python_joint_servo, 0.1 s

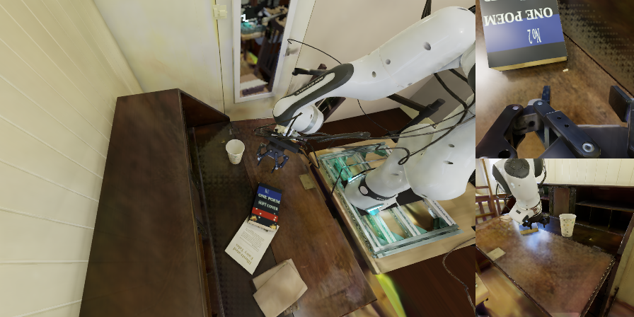R joints -31 8 -9 -144 69 136 34, 419 -207 57, 47 41 -78, 73 -68 9, 68. Camera 637 126 746, -13 -51 -85, -97 23 1
arm.servo_j([-0.533, 0.131, -0.159, -2.516, 1.196, 2.376, 0.591])
arm.gripper.move(0.068)

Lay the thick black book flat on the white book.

arm.servo_j([-0.466, 0.023, -0.119, -2.620, 1.074, 2.534, 0.711])
arm.gripper.move(0.066)
